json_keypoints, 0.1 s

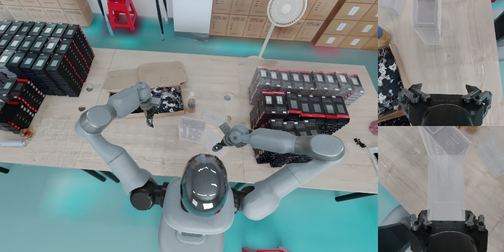R 352 -112 250, 16 22 -96, 67 -74 -5, 74. L 495 295 258, -1 -13 -99, -99 14 -1, 101. Camera -124 40 1395, 47 3 -88, 8 -100 1
{"right": {"points": [331.9, -138.1, 365.3, 320.1, -77.2, 252.4, 382.9, -146.9, 247.3]}, "left": {"points": [496.7, 310.4, 376.8, 435.3, 303.5, 257.4, 555.5, 286.1, 258.4]}}

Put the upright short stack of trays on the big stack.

{"right": {"points": [377.1, -142.8, 437.4, 373.4, -102.1, 321.5, 416.7, -133.8, 321.4]}, "left": {"points": [496.5, 310.5, 376.6, 435.2, 303.6, 257.1, 555.3, 286.2, 258.2]}}
